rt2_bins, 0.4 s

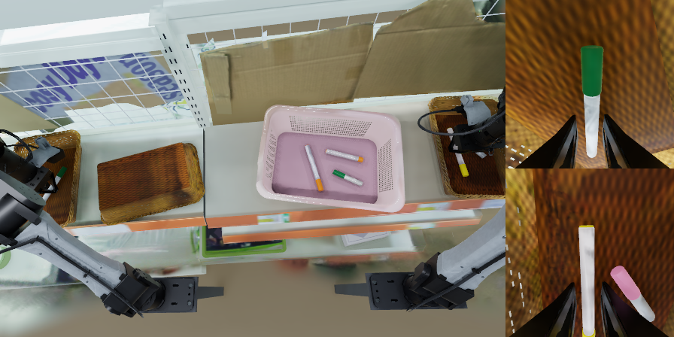R 352 -492 19, 15 2 -99, 3 -100 -2, 28. L 287 643 18, -8 2 -100, -37 -93 1, 29. Camera 10 11 760, 38 6 -92, -2 -100 -7

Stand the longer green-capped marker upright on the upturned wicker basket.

0 128 128 128 128 128 128 248 128 128 128 129 128 129 195
